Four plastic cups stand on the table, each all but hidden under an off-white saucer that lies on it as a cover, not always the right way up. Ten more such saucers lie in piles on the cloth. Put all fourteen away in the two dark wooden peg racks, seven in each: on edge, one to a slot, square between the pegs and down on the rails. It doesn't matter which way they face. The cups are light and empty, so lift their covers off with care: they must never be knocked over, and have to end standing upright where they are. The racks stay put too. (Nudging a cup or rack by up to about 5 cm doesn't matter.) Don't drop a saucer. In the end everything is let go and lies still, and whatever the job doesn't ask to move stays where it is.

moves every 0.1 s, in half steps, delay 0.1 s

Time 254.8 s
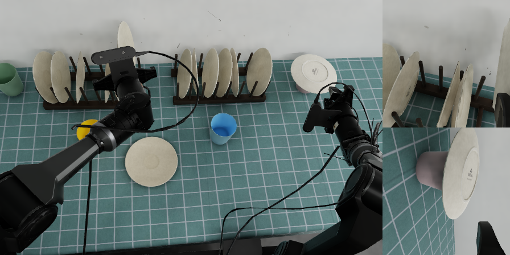C565 R612688366512544589502410544032 L465669371474548584595498530003

R498516496 L486494499502494504497
R500510498 L494498500
R500504498
hold
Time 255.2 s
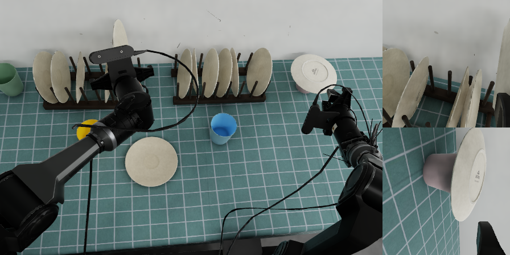C565 R612690365511545589503411545032 L464668371471546584595500532003

hold
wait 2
R494516510506496502500
R485534517512492505500
R485548523518492505500
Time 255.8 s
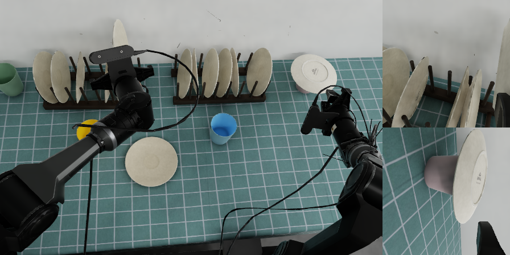C565 R611691366510544589504410544032 L464668371471546584595500533003

R491550524522496503500
R501548524522500497500
R507544526522504493500
R513538531518506491500
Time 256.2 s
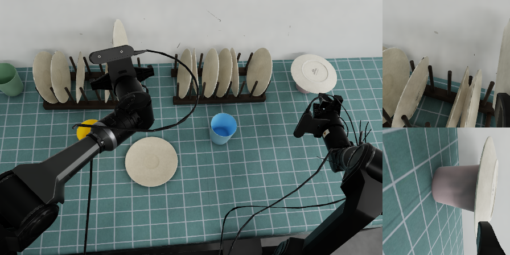C565 R611702369508534594506406533032 L464668371471546584595500533003

R514530537516506491500
R516516547512504491500
R514506555510502492500
R510498554506500494500
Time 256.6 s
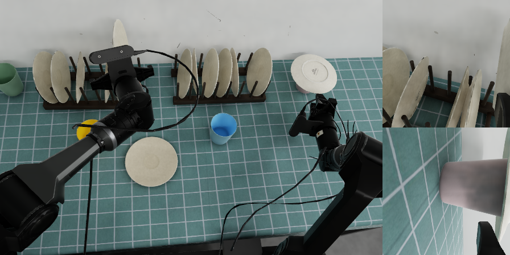C565 R614708375512527595504404527032 L464668371471546584595500533003

R506494552504500496500
R502496544
R500498538
R499500526
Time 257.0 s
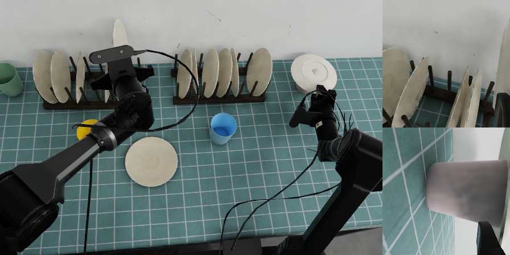C565 R615707381512525596502403524032 L464668371471546584595500533003

R497500516
R498502508498500500468
R498502504498500500468
R498500504500500500483
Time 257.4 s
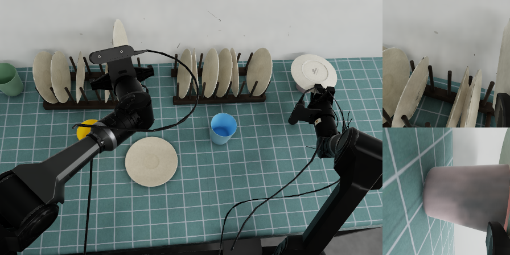C565 R615706384512524596502403524010 L464668371471546584595500533003

R498506498496500500491
R498514494494500502492
R498514494494500502492
R498506494498500500492
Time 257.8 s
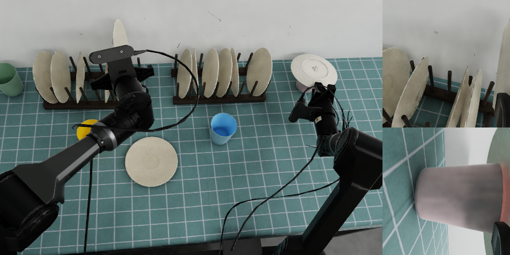C565 R615705384512522597502403522009 L464668371471546584595500533003

R498500494500500500492
R498492494504500500492 L504516500496500500497
R498486496508500498492 L508532502492502500497
R498478498510500498492 L512546503488502501497
R498476498512500499493 L516554503488502503497
R498476500512500497493 L518558505488504505497
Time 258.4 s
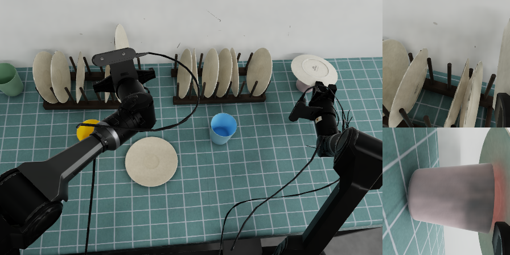C565 R614703384512519598502402518007 L465674371471550581594502533003

R500474502512500497494 L520560505488504507497
R500470504512500497494 L520564505488504507497
R500466504512500497495 L520564505488504507497
R498470504510500496495 L514544503492504504497
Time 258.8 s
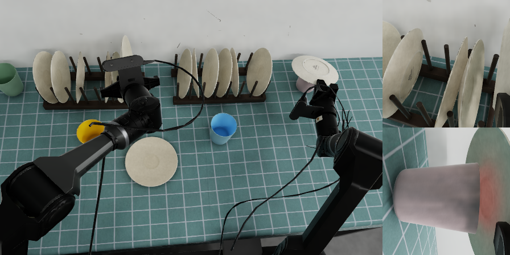C565 R615701385513515598502401514006 L467683372469554579594507532003

R498460504508498496496 L512540503494504504497
R498456502508498496496 L512536503494504502497
R498456502506498496497 L512538503494504502497
R498464502 L512528503494504502497
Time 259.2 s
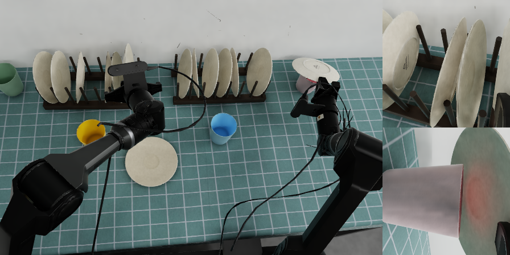C565 R615698385513513598501401513004 L468691372468556576594511531003

R498458502506498498498 L510522502
R498452502508498498498 L510520502
R498448502510498496498 L508520502496504500497
R498444502512498497498 L508520502
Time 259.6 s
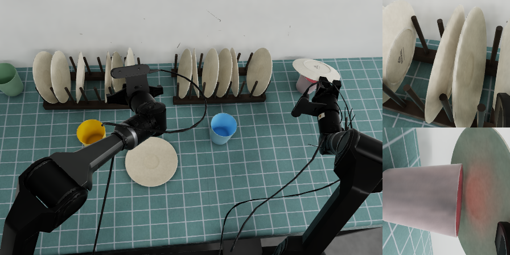C565 R615697385513516598502401515004 L469694372468557575594512531003

R498440504512498497498 L508518502
R498436504514498497498 L506518502496502500497
R498436506514498495498 L504514502
R496442506516496495498 L504510502
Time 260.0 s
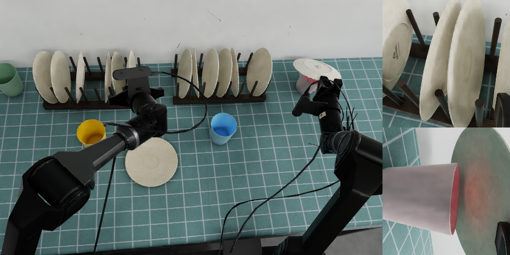C565 R615695384514517598502401517004 L469697373468558575594513530003

R496446506516496495498 L502506500
R496448506514496497498
R498448506516496497498
R498448506516498497498
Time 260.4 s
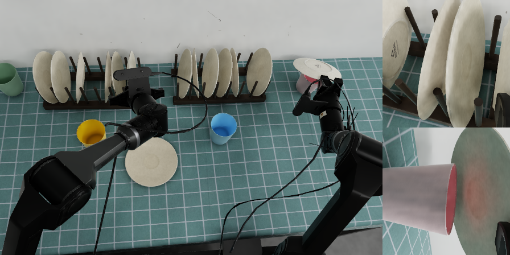C565 R615695384513518598503402517004 L469698373468558575594513530003

R498448506516498495498
R500454506514498495498
R500466504512498497498
R502480502506500498498
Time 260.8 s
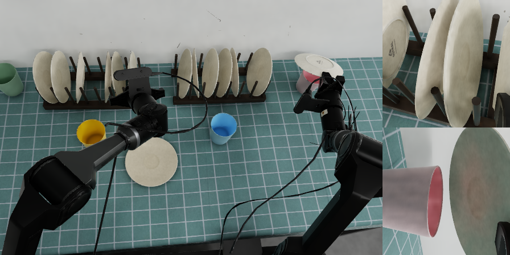C565 R614691385513513598501401513004 L470698373469559575595513530003

R502490502
R502494502
hold
hold
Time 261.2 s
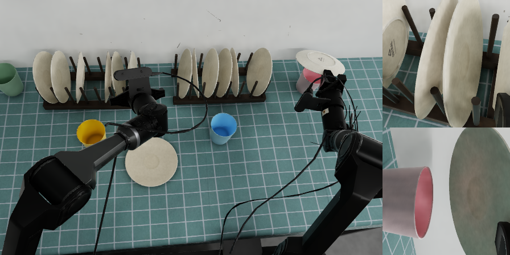C565 R614689385512511599501401511004 L470698373469559575595513530003

hold
hold
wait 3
R496490502498502506498 L500500500500500500515
R492478506495504512498 L500502500500500500515
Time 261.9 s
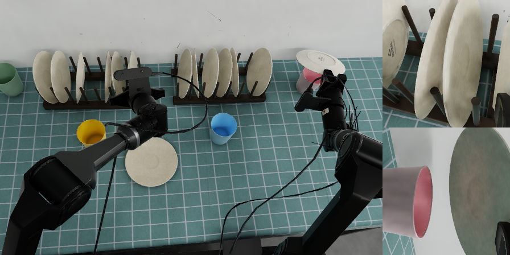C565 R614688385513511599501401511004 L470698373469559575595513530006

R484464507493506522498 L500502500500500500511
R478460509491506528498 L500506498
R470458509489508534498 L507494482
R466460506486508535498 L513482467
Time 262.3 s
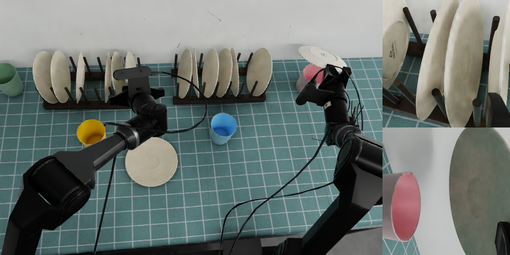C565 R613681386515517597513402515004 L469697373469559575595513530017

R462462504484510539498 L527480443496508508500
R460464504484512539498 L533488425491514516500
R458466502484512539498 L534506419485520525529
R458466500484514539498 L532518419483524531529
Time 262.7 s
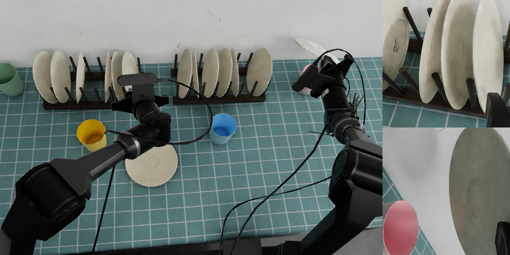C565 R607674387517528594532408522004 L474694363471559576596519522030

R454468500484514539498 L527526423483526533516
R452468500484514537498 L525530425483528533500
R448470500486516535498 L523532429482528535500
R446472498486516535498 L523530431484528535500
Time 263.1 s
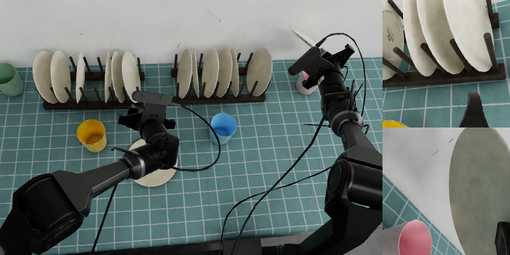C565 R600667387519539590552418524004 L479698351473561574593537503045

R444472496486516535498 L521530431484530535500
R442472495486518535498 L519530429484530535500
R440474493486520535498 L519530431487530533500
R442474491487522533498 L517530431487530533500
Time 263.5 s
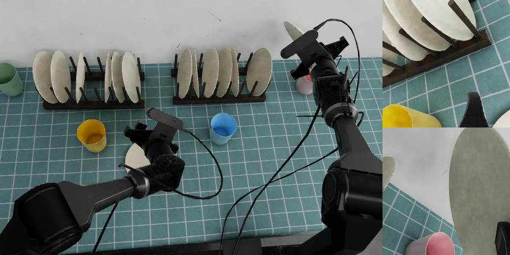C565 R590662387520548585570432523004 L483702340475563573583553482045

R442476489487522529498 L517530431487530533500
R442476487487524531498 L515532429486530535500
R443482485487524529498 L513532429486532535500
R443486485487524529498 L511532426487530533500
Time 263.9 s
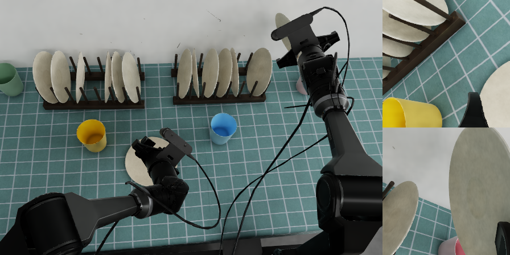C565 R580657385521557579583447516004 L487707329478565573567564463045

R446496488487526527498 L509534426487530533500
R448508492485526527498 L509534426487530533500
R452526496485528525498 L507536426487530533500
R460538498483526521498 L505534430487528531500
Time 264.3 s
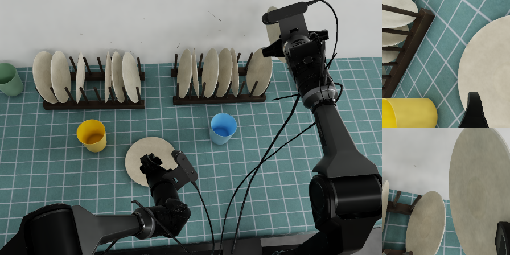C565 R571654384521563575592461508004 L490711319481566572549570449045

R474536501485520513498 L500528450491520524500
R482534503488516509498 L498526456493516522500
R486532503490516508498 L498526462493514520500
R488532503492514508498 L498528462493514520500
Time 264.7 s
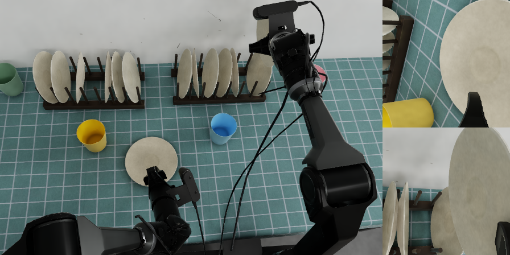C565 R566657384522569569596470500004 L491714312483567572533573440045

R490530502492512506498 L496526466493510518500
R492524502492508502498 L495522474493506514500
R494522504492508502498 L493520476495506512500
R494524504492508502498 L493520478495506512500
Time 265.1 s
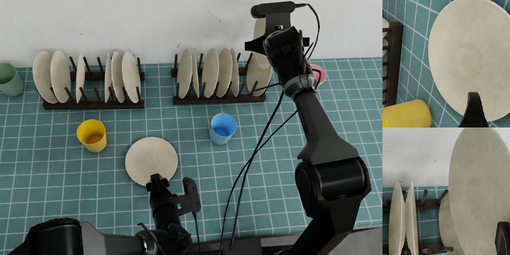C565 R564660385523572565597475494004 L492716307483568571523573435045

R492526504494508502498 L493522476495506512500
R490528504492508502498 L495522476495506512500
R492528504492508502498 L495522476495506512500
R496524502494506500498 L495520482496504510500
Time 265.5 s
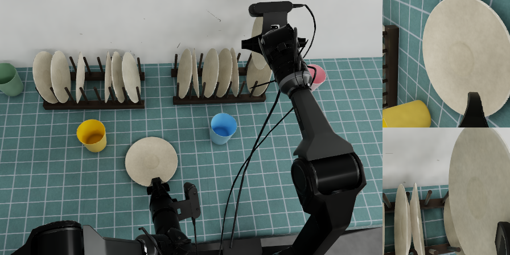C565 R562661385523574564597477491004 L492717305484569571518573434045

R500520498494504498498 L495516488498502508500
R500516498 L492516490
R502516498494502496498 L492514492
R502516498 L492514492
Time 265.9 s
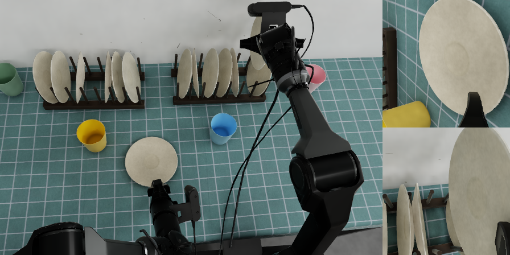C565 R562662386523574563597478490004 L492718304484569571516573433045

R502514498 L492514492
R502512498 L494510494
R502506500 L496506496
L498502498
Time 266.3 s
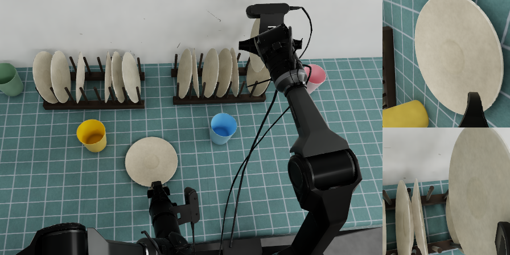C565 R562664385524575561597477490004 L492719303482569570514572432045

hold
hold
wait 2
R498516500
R498534502496502500498 L500500500
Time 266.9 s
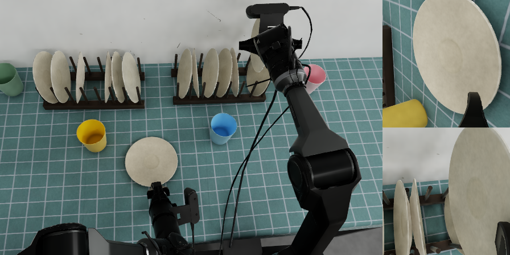C565 R562664385525575561597477489004 L492719303482569570514572432045

R498552504494500502498 L500508506506500500500
R498562504492500504498 L499516514510498500500
R498568506492498504498 L499520524514500501500
R498570506494498506498 L497520534516500501500
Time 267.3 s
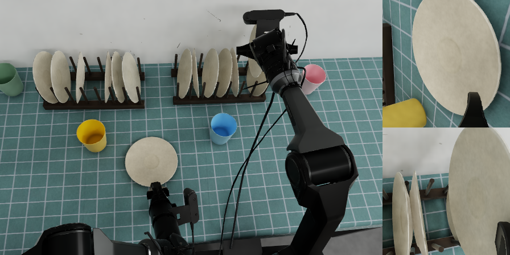C565 R562672386525578558597476490004 L491722304481566572515575435045

R496574506494498508498 L494514540514500501500
R498576506494500508498 L492510542510500500500
R498554504494500506498 L493504532506500500500
R500548504494500506498 L493504526
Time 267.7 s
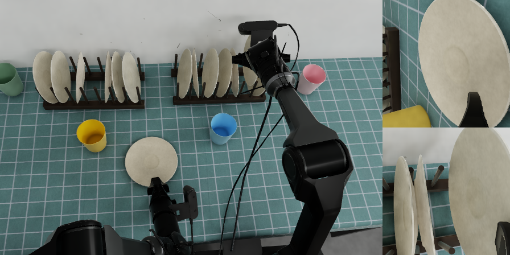C565 R561683386523580555597477492004 L491724309481562576514579440045

R502544502496500506498 L493504524
R502544504496500506498 L495504522
R502540502 L497504518
R502534500 L499504514
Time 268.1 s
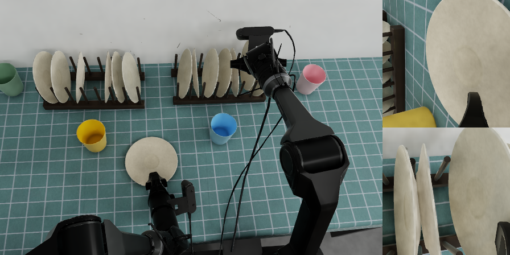C565 R561688387522582553597478493004 L490724312480561577515579441045

R502530500 L501504512
R502526500498502504498 L501504512
R504526500 L501504512
R504524500 L502504510
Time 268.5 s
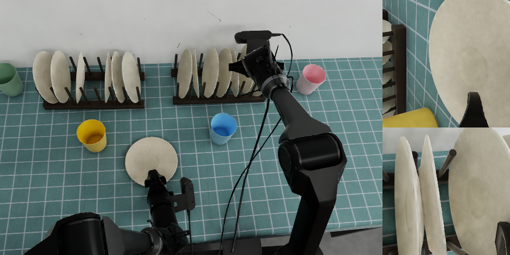C565 R560692387522583552598479493004 L489724314480561577515580441045

R504524500498500502498 L502504510
R506520500 L504504508
R506514500 L504504506
R506510498 L504504506
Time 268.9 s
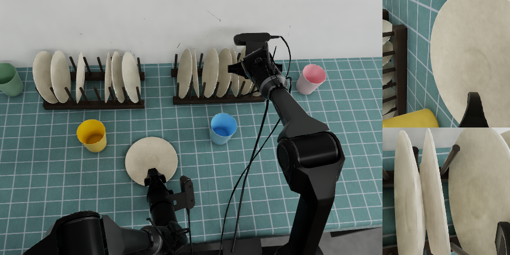C565 R560694387521583551598480493004 L489724314480561577515580441045

R506510498 L504504506
R506510498 L504504504
R506510498 L504504502
R506510498 L504504502
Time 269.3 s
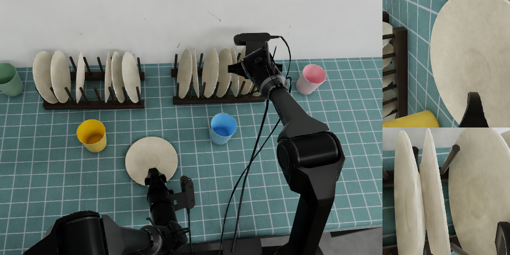C565 R560694387521583551598480493003 L489724315481561577514580441046

R504508498 L502504500
R504508500
R504508500
R502506500
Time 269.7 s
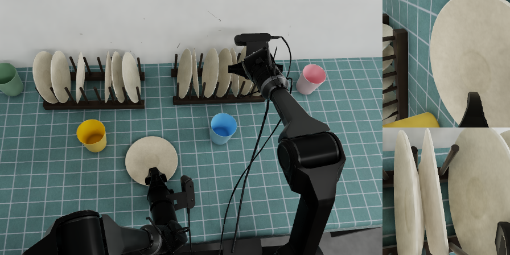C565 R560694387521583552598480493003 L490724315481561577514579441046

R502508500
R502508500
R502502500498500500516 L498500500500500500460
R500500500500500500516 L500496500500500500460
R498500498500500500510 L494490502504498502468
R494500496 L494486504506498502488
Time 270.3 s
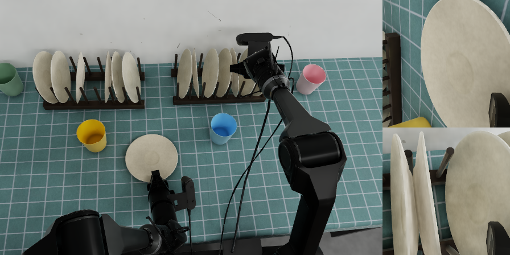C565 R562694388521583552598480492018 L490725314483563576514578438009

R489484483 L494486504506498502493
R485468471 L494486504506496502493
R484458443494500498500 L494476502506496502493
R489456421490500498500 L494464502506496502493
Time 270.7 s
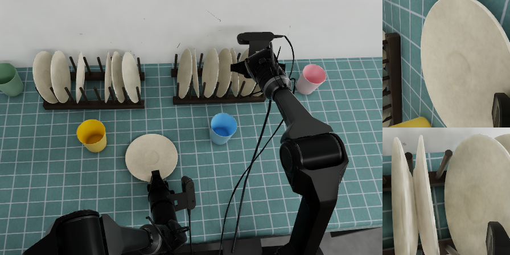C565 R562692386521582553598481492018 L490725314483563576514578439007

R491470432490500498500 L494466502
R499490426486500497522 L494460498
R504504414484502497522 L496458496
R508512400482502497511 L498452494
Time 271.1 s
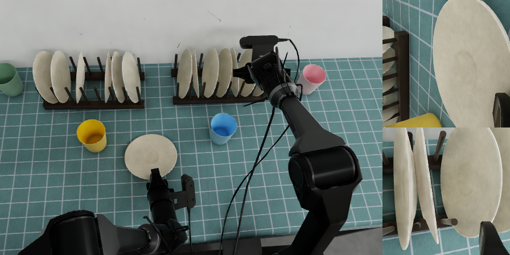C565 R562687375521584550598480493039 L490721315482562576514578440005

R505508422486502497500 L498462494
R507508424486500497500 L500458494
R510512418486500497500 L502452494
R514516407484500497500 L502444492
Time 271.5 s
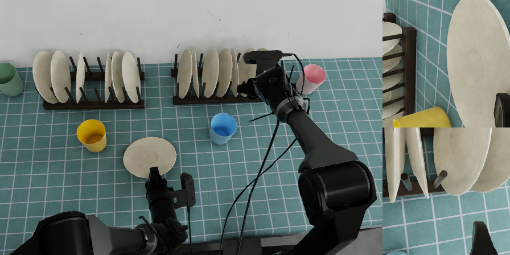C565 R565688363522586545597478494039 L489717314481563575514578438003

R507512428486500497500 L504448496
R507510430488500497500 L502456500508498500497
R507512428488500497500 L502468502508498500497
R509514424488500497500 L502472502506498500497
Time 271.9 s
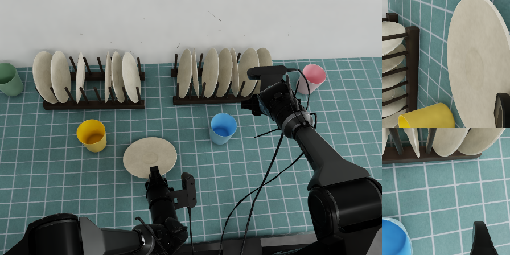C565 R567690353523588541597477495039 L489714313481564575513577438003

R507512434488500497500 L502472502506498498497
R504506452492500498500 L502472502508498498497
R502504460492500498500 L502476504506498498497
R502506462492500498500 L502486502
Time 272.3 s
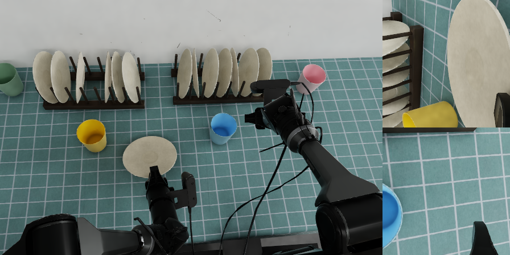C565 R569692345524589538597476496039 L489712313481562576514578439003

R502506464492500498500 L502492502
R501506466492500498500
R501504468494500498500
R501504470494500498500
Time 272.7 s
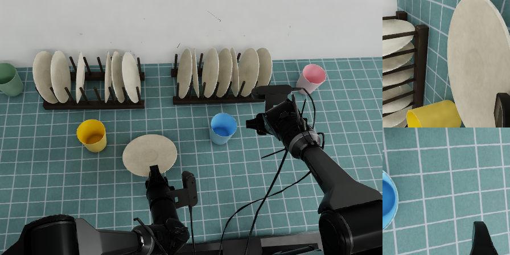C565 R569693341524590536597475496039 L490710313481562576515579440003

R501504470494500498500
R501502474494500498500
R499500480
R499500484
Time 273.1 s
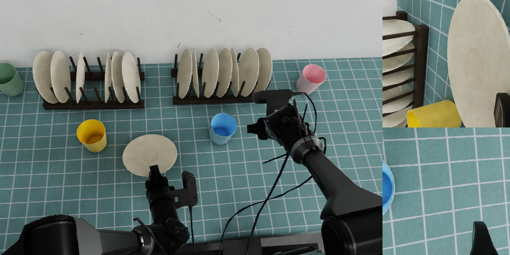C565 R570693338525590536597475496039 L490710313481562576515579440003

R499500486
R497500486
R497500486
R499500486
R501500488
R500502490
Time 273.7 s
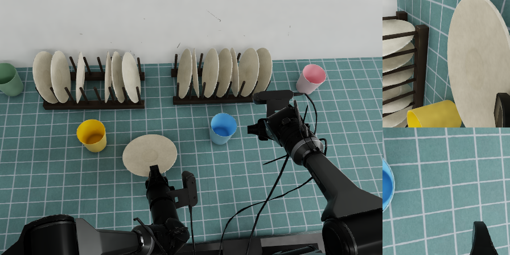C565 R570693338525590535597475496039 L490710313481562576515579440003

R498502494
hold
hold
hold
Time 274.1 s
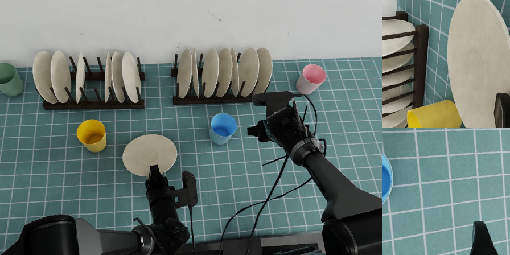C565 R570693336525591534597474497040 L490710313481562576515579440003

hold
L498486510498496494497
L495470520497492486497
L488448536491486476497
L484438545487480467497
L480430551486478461497
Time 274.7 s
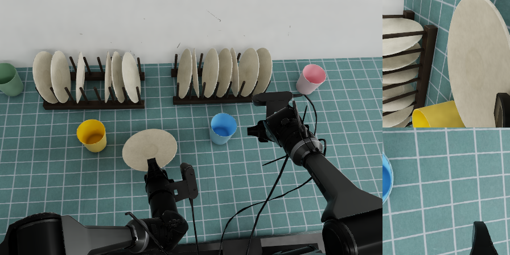C565 R570693336525591534597474497040 L489702318483565574526575440003

L480428551486480457497
L480428551486482455497
L482428551488482455497
L478430551488482455497
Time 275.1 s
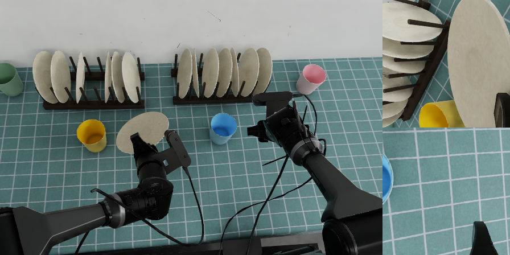C565 R570693336525591534597474496040 L484691326488572569548565441003

L474432551488482453497
L466434551490482454497
L460436550492482452497
L456440548494482452497
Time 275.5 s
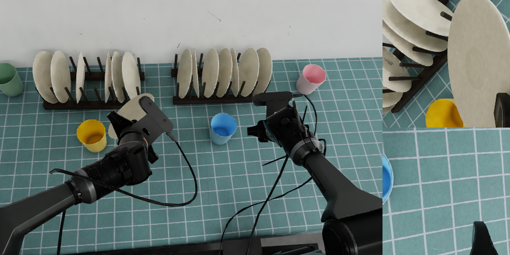C565 R570693336525591534597474496040 L476680334495578562569548446003

L454440548496482452497
L454442550496482452497
L452440550498480452497
L452442552502480452497
